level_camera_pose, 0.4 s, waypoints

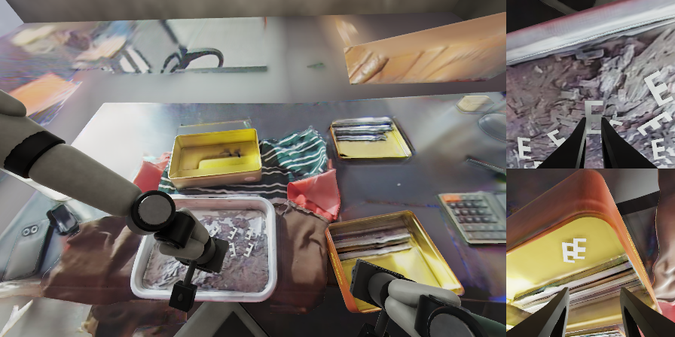R 237 517 69, 10 92 38, -93 -4 36, 43. L -124 544 108, 0 100 -4, -96 1 27, 12. Base. Camera 590, -2 81 58, 100 3 0
R559629267510592538407496536043 L469636277500600496404501527012 B500500500

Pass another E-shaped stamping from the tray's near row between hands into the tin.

R536622254508574566402494519044 L478624279499599486401501515009
